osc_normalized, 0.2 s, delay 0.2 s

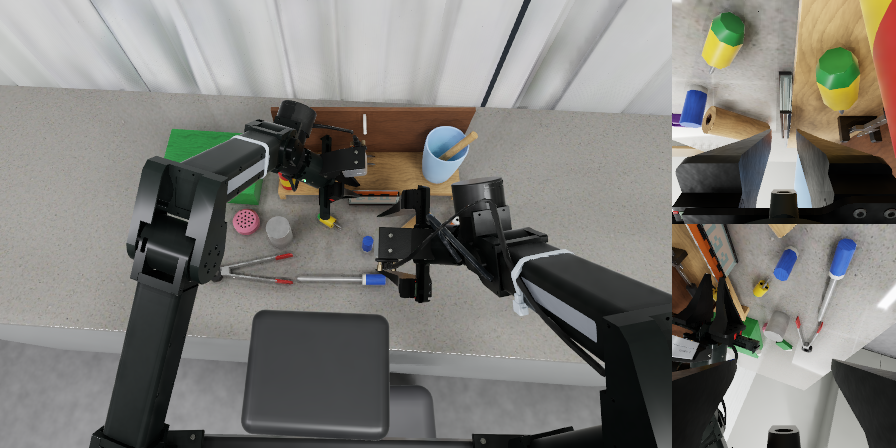R 319 -78 162, 26 69 -68, -94 3 -33, 84. L 464 -32 64, -1 -70 -71, 100 -1 -1, 23. Camera 90 -10 814, 37 2 -93, 0 -100 -2

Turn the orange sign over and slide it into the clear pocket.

[0.000, 0.000, 0.000, 0.000, 0.000, 0.000, -1.00, -0.002, -0.003, -0.007, 0.000, 0.000, 0.000, 0.57]
